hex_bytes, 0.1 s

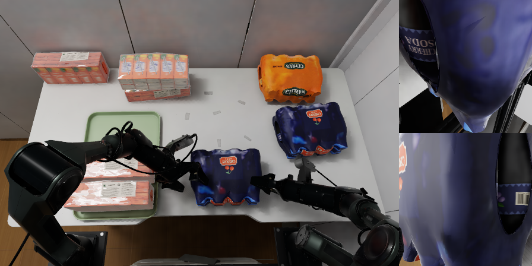R 209 760 171, -69 64 33, 68 74 -2, 100. L -1 764 169, 70 64 -32, 68 -73 4, 100. Camera 862, 2 92 40, 100 -2 0

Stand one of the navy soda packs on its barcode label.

7FC8017FD8008008000007FC7FE7F8800800800000
